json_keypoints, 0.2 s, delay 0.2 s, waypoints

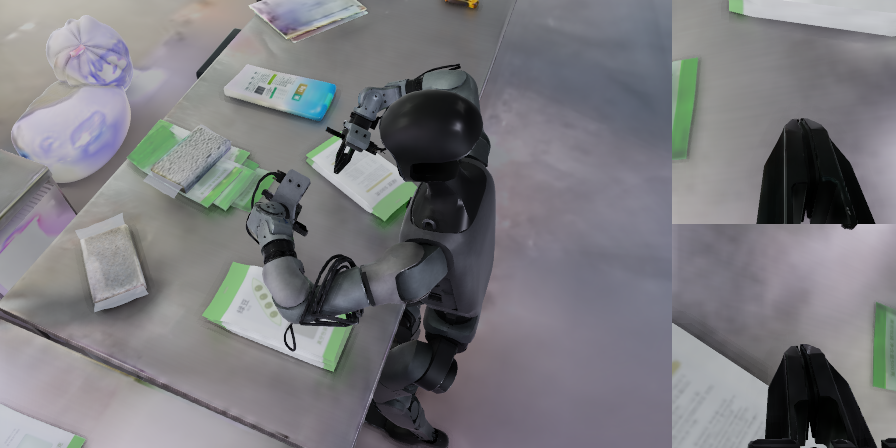R 270 -155 92, 15 71 -69, 91 17 38, 0. L 301 -16 91, 1 -74 -67, -99 10 -13, 0. Camera -53 554 950, 25 -53 -81, -91 -42 0
{"right": {"points": [252.0, -240.6, 174.6, 261.2, -156.8, 88.6, 279.3, -153.4, 96.2]}, "left": {"points": [299.0, 73.6, 171.2, 290.8, -14.5, 89.6, 310.5, -16.6, 92.2]}}

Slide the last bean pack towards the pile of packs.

{"right": {"points": [246.7, -268.2, 172.3, 256.4, -187.1, 83.8, 275.4, -185.2, 90.0]}, "left": {"points": [301.4, 46.2, 172.1, 293.2, -42.6, 91.1, 312.9, -44.7, 93.9]}}
